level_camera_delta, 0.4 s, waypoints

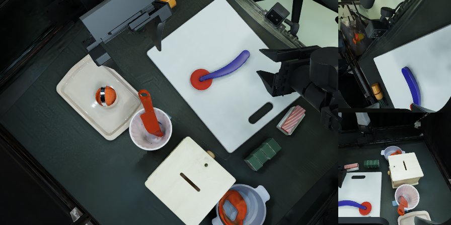R -52 457 157, 46 64 -62, -80 0 -60, 73. L 222 644 208, -21 71 67, 7 70 -71, 54. Camera 757, 0 99 14, 100 0 0

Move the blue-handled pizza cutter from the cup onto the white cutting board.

R500500500500500500500 L508490477493500497499
